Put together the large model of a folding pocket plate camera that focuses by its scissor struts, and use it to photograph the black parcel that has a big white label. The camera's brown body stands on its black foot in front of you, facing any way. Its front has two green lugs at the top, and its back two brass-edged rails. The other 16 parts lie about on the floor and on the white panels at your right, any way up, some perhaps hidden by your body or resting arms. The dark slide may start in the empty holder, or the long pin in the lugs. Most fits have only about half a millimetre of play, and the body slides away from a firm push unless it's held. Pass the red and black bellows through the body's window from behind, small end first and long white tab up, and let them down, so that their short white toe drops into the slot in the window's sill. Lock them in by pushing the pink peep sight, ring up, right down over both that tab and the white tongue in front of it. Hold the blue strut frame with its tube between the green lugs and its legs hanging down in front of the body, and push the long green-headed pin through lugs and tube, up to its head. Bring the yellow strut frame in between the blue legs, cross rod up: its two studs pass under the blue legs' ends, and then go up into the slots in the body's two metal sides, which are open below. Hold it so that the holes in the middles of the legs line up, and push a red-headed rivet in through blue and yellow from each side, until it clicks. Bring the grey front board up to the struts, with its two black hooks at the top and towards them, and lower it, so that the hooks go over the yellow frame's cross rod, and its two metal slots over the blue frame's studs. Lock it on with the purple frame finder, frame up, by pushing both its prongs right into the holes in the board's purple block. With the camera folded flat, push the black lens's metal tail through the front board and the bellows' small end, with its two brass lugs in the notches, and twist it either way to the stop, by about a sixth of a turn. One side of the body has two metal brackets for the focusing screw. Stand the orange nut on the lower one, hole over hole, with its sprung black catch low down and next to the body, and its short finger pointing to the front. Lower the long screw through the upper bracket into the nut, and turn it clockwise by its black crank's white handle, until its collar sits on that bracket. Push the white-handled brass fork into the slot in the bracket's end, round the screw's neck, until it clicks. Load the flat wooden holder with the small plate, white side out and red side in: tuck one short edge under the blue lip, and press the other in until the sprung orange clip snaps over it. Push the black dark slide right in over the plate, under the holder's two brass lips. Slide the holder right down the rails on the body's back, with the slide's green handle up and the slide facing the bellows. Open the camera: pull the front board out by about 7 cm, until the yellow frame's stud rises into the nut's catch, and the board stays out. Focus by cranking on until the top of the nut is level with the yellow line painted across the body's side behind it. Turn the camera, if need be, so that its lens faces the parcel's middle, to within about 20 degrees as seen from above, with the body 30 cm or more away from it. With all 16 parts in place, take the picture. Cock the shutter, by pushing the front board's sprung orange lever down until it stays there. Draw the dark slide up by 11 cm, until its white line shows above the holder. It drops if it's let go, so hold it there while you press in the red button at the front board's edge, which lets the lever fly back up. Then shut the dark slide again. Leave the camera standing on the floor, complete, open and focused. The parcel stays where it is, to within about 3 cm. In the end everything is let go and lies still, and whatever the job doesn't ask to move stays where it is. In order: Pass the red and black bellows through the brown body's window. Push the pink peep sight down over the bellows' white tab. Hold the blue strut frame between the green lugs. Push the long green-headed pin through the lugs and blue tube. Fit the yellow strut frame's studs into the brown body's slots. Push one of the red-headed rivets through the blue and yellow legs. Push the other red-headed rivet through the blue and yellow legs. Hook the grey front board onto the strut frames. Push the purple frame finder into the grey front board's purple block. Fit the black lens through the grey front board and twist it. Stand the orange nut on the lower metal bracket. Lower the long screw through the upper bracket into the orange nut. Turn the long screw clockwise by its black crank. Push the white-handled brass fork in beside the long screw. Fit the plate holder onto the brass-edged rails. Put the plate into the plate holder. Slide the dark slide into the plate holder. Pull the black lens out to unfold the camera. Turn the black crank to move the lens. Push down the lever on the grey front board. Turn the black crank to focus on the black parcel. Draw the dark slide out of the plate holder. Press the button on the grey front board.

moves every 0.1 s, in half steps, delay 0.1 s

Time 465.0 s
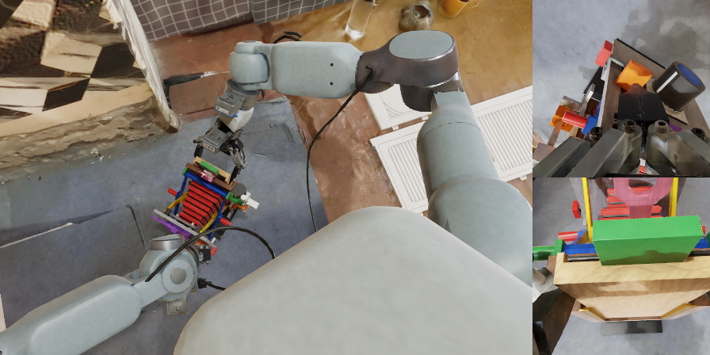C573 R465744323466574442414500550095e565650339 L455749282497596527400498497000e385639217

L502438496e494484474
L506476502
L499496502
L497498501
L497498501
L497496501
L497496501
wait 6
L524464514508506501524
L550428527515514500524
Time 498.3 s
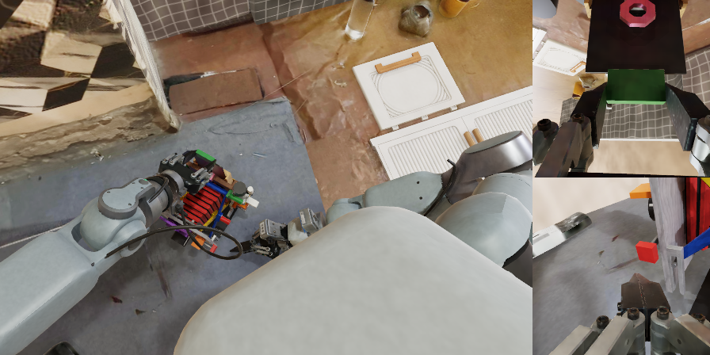C573 R475761278409537481489523597000e607672305 L466713328536566566414497550044e383626216

L501516498
L500516500
L500516500
L501516498
L499516497
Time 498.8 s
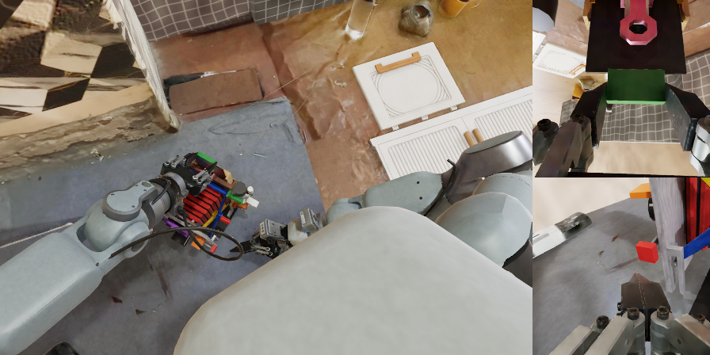C573 R475761278409537481489523597000e607672305 L466717328536566566413497550044e383627217

L499516497
L500516500
L500516500
L500510500
hold
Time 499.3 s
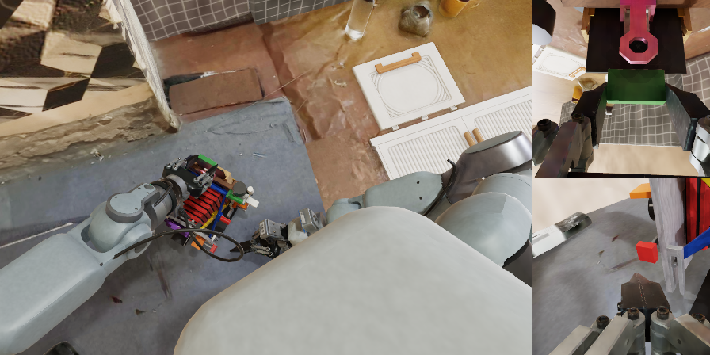C573 R475761278409537481489523597000e607672305 L466720328536566566413497550044e383629217

hold
hold
L501506498
L501512498
L500516500
L500516500
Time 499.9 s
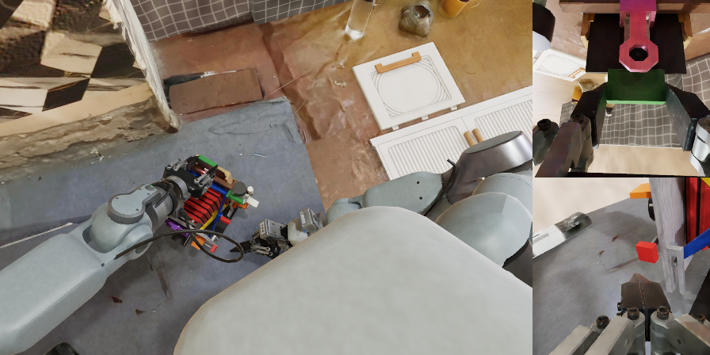C573 R475761278409537481489523597000e607672305 L466722328536566566413497550044e383630218

L499516497
L499516497
L500510500
L500510500
L500512500
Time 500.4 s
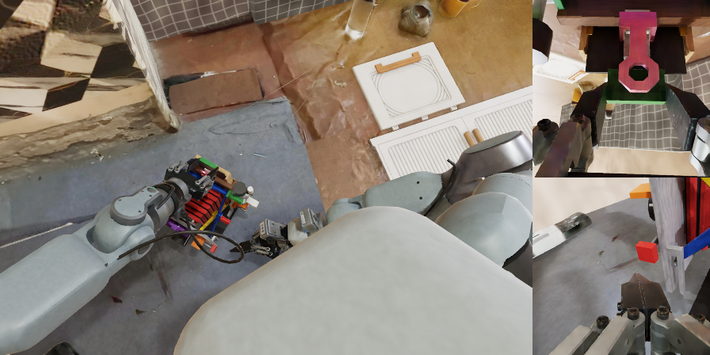C573 R475761278409537481489523597000e607672305 L466725328536566566413497550044e384631219

L499510497
L499504497
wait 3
L500504500
L500508500
L500512500
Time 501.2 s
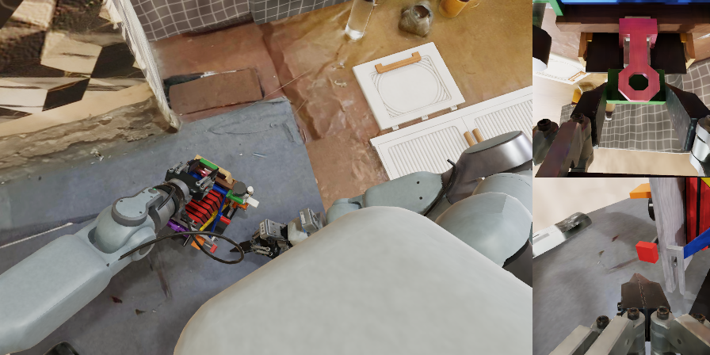C573 R475761278409537481489523597000e607672305 L465727328536566566413497550044e384632219

L500512500
L500512500
L500512500
L500508500
hold
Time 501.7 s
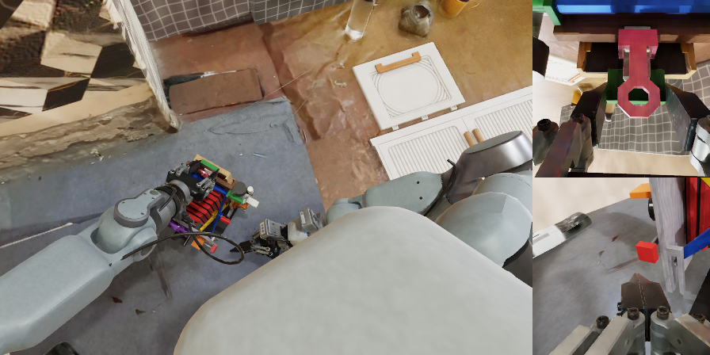C573 R475761278409537481489523597000e607672305 L466729328536566566413497550044e384633220

hold
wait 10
L499502497499500502518
L499502497499500502518
L500500500500500500514
L501496503500500500505
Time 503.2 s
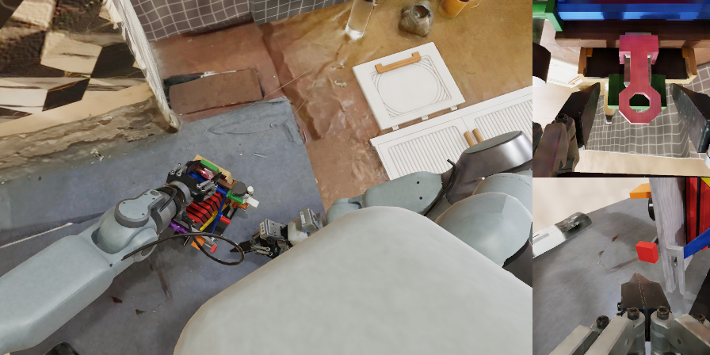C573 R475761278409537481489523597000e607672305 L465730328535567565414497550061e384633220

L501496503
L500496504
L500496504
L491480490
L481464477
R524478505500512500540 L470440462502500501508
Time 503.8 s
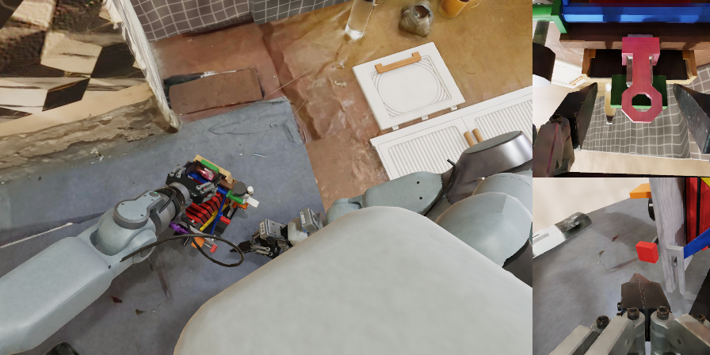C573 R475761278409537481489523597000e609670304 L464727325535567565413497550062e384630215

R549456512500524500540 L465422453502500501508
R562444506500526500540 L452414459500500500506
R557440504500526500540 L450410475
R530460499497516501530 L457424493
R507484492497504501518 L472448499
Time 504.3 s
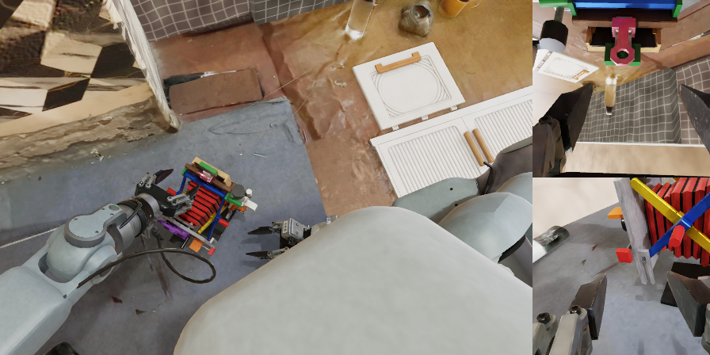C573 R488751281407537500509522597064e619662302 L452709316536568565414498550069e382621198

R498496499500500500506 L486464498
L485470500
Re505504489 L488474502
Re505504487 L490478503
L490478503
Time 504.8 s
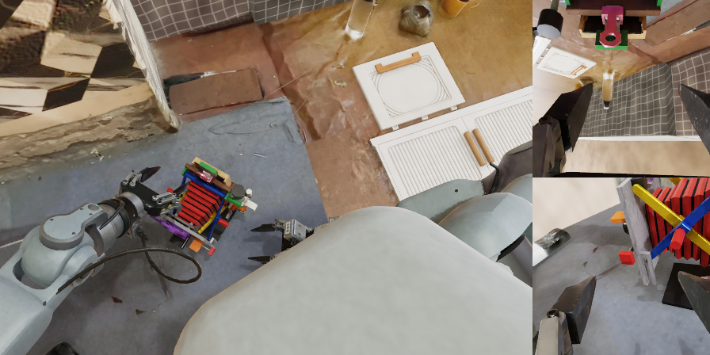C573 R487750281407537500509522597070e620661301 L449704315536568564414498551069e382618192

L490478503
L490478503
L493480501
L497486503
L498490504
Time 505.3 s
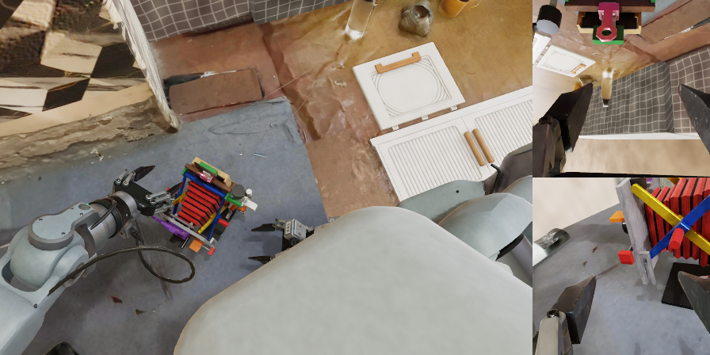C573 R487750281407537500509522597070e620661300 L448702315536567565414497550069e383617190

L498492504
L498492504
L498492504
L498492504
L501494503
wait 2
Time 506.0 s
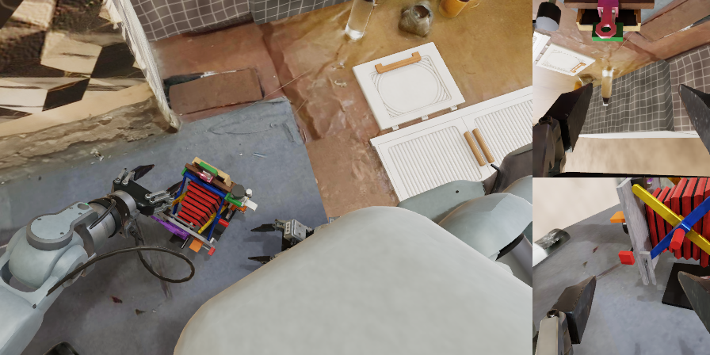C573 R487750281407537500509522597070e620661300 L448701315536567565414497551069e383617189

hold
hold
hold
hold
hold
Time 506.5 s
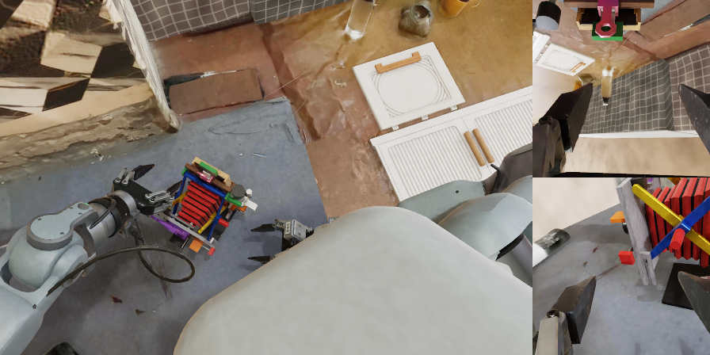C573 R487750281407537500509522597070e620661300 L448701315536567565414497550069e383617189

hold
hold
hold
hold
hold
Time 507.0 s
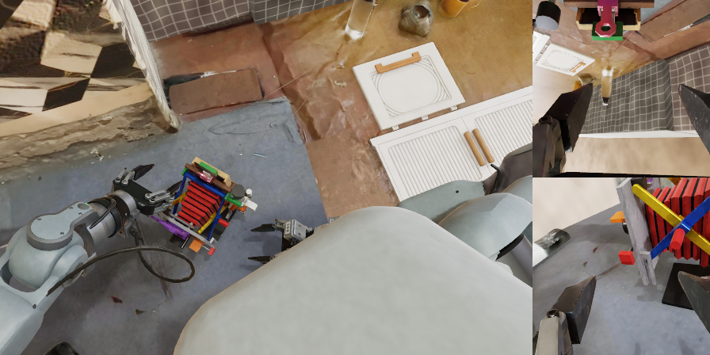C573 R487750281407537500509522597070e620661300 L448700315536567565414497550069e383617189

hold
hold
hold
hold
hold
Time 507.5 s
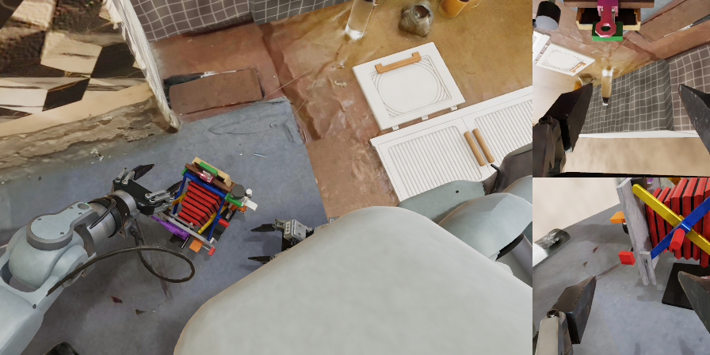C573 R487750281407537500509522597070e620661300 L448700315536567565414497550069e383617189

done
